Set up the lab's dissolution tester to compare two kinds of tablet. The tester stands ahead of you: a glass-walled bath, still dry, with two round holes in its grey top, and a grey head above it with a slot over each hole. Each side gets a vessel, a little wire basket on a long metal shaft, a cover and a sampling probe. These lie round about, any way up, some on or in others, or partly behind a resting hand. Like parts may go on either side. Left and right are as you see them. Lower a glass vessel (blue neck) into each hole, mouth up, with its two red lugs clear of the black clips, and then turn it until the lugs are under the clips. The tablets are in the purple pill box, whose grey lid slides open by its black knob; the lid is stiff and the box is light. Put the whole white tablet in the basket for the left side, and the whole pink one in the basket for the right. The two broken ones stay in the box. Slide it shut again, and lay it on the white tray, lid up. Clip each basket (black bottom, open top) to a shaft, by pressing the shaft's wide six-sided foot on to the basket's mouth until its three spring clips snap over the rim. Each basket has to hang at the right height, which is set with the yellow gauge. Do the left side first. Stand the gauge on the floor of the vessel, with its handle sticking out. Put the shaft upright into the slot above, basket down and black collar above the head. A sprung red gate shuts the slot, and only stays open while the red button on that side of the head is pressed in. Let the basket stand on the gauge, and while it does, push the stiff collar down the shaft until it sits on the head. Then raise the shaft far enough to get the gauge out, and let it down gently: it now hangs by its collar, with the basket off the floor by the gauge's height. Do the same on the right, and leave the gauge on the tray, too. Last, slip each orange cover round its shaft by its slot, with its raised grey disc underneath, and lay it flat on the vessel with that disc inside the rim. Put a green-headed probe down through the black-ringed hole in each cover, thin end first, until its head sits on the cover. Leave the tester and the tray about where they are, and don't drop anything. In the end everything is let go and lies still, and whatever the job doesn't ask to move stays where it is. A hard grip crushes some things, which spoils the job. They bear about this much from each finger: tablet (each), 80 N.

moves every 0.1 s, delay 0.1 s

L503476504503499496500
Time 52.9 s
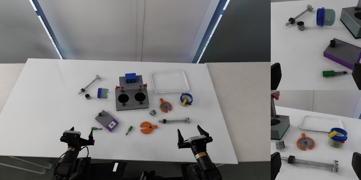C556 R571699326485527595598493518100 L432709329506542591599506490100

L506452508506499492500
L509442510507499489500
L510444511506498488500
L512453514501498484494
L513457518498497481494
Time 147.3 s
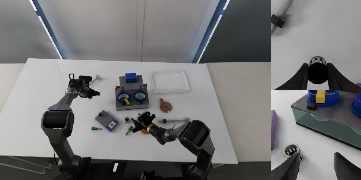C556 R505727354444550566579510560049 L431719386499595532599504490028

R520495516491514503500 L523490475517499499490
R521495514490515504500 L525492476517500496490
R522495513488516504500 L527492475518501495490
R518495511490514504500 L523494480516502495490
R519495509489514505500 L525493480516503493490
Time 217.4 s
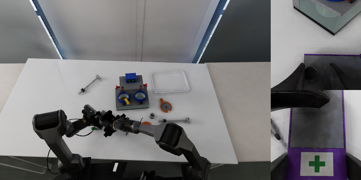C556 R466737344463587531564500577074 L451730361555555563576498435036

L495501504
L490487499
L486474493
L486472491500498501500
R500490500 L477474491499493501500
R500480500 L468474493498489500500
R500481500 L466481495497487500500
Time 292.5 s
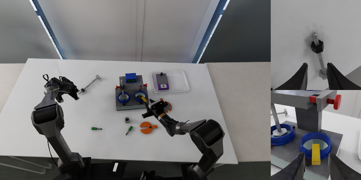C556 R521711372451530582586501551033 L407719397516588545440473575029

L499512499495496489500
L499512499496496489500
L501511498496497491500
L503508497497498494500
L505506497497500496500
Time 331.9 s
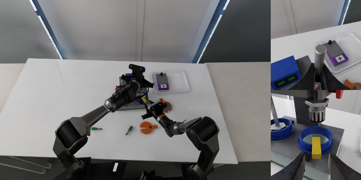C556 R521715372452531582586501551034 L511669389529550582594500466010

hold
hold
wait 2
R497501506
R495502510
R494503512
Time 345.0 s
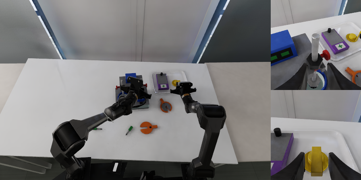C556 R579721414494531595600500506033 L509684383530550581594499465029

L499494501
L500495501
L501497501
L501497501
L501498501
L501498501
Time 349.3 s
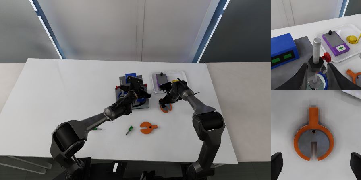C556 R556725376496599511590499544095 L509682383530549582594500466029

R499504497
R500502498
R500501498
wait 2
R500509500
R500518502
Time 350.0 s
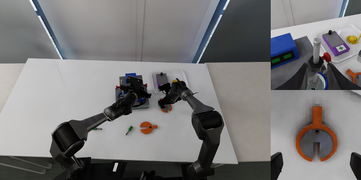C556 R555726375496599510589500545095 L509682383530549582594500466029

R500524502
R500526504
R499521505
R499516505
R499512504
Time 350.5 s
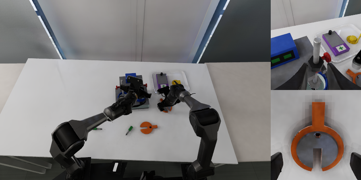C556 R555735375496600507589500545095 L509682383530549582594500466029

R499510504
R499507503
R499504502
R499502502501500500492
R499501502501500500492
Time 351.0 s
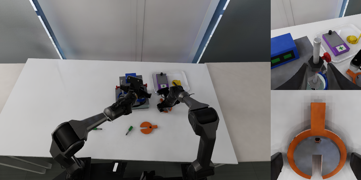C556 R555738375496600508589500545093 L509682383530549582594500466029

R499501502501500500491
R499501503501500500495
R500500502501500500481
R500500502501501500483
R500500502501501500489
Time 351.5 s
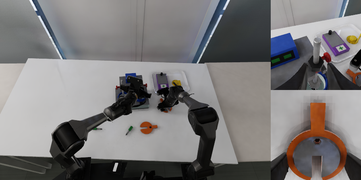C556 R555739376496600508589500545077 L509682383530549582594500466029

R500500501501500500489
R500500500500500500489
R501489500
R501479500
R500480500
R500483501
R500490501
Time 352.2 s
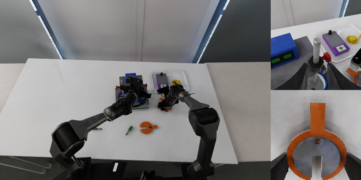C556 R555736376496600508589500545077 L509682383530549582594500466029

R500492501
R500493501
R500493501
R500493502
R500496501
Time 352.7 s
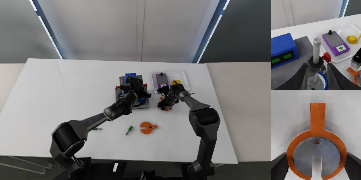C556 R555734376496600508589500545077 L509682383530549582594500466029

R500498500
hold
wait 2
R497488496502498500490 L497500494495499495500
R494476492505496501490 L494501488489498491500
R488470483510491502490 L493501482484497487500
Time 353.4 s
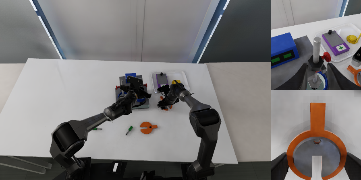C556 R554731376495599510589500545077 L509683382530550581594498466029

R483471476513487502490 L492501478482497484500
R486484481510490501490 L494500484487498488500
R485487485512489502490 L495501483487498488500
R484487483515488503490 L494502482486497487500
R483485480518485503490 L492502478483497485500
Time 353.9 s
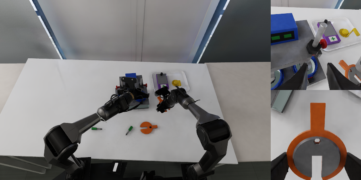C556 R549721368491597524583495556077 L506683376536561571593477473029

R480485480519484503490 L491502477481496484500
R480487483520484503490 L491502477481496484500
R480489484520484503490 L491503476481496484500
R480490486520485504490 L491503476481496484505
R479490487520485504490 L491502476480496484505
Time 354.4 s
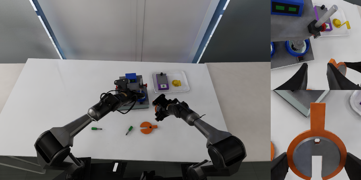C556 R541715360480588544570482569077 L503683368545568557587453487030

R479491489521485504490 L491502476480496484500
R478491490521486504490 L491501476481496484500
R478490491521486504490 L492501476481496484500
R477489492521487505490 L492501476481496484500
R477488492522486505490 L492501476481496484500
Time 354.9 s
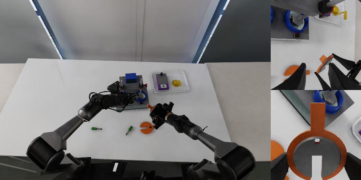C556 R533711355465572560558466574077 L499684359557571542576435507033

R477487492523486504490 L492500476481496484500
R476486493523487504490 L493500476481496484500
R476485493523488505490 L493499476482496484500
R476484493523489506490 L493499476482496484500
R476485492522489506490 L493499477482496484500
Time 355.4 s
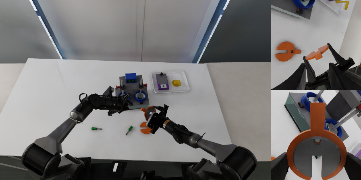C556 R523706351449550570546447571077 L495685351568568527561427530033

R478487492520490505490 L493499477481497484500
R480488493518492505490 L494499478483497484500
R486492495514494504490 L496498482487498487500
R490495496510496502490 L502500486491499491500
R493497496508497502490 L506502491494499493500
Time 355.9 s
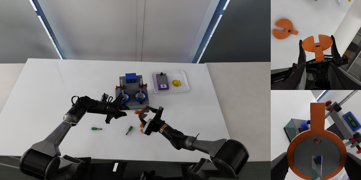C556 R515701349438529573541433562077 L493685343578560517546426549033

R494499496506498501490 L508503494495499495500
R495500497505498501490 L508504495496499495500
R496500497505498501490 L506504497497499497500
R495500497506498501490 L503504498498499498500
R494499495507497501490 L502504500
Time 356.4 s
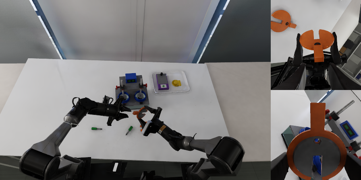C556 R512699348435523573541430558077 L495686341581557514542426553033

R496499496505498501490 L501504500
R499501498503499501490 L501504500
R500502498 L501504500
R500504498 L501503500
R501504499
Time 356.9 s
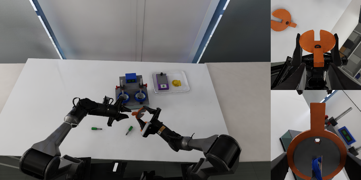C556 R511698347434518573541427555077 L495686341581556514541426554033

R501504499
R501502499
hold
hold
hold
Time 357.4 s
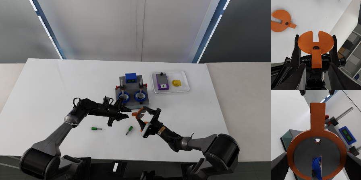C556 R511699347433518573541427555077 L495687341581556515541426554033

L506504500
L511507501499499499500
L511507501
L510506502
L509505502
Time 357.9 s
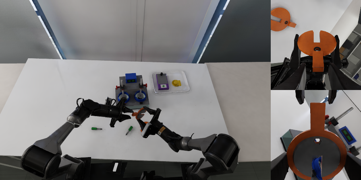C556 R511699347433518573540427555077 L498689341582556515540427555033

L508504502
L507504502
L507504502
L505502502
L505502502
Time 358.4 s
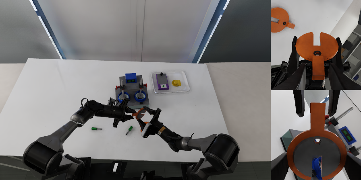C556 R511699347433518573540427555077 L501691342582556515540427555033

L505502502
L504501502
L502500502
L501499501501500500492
L501499501501500500492
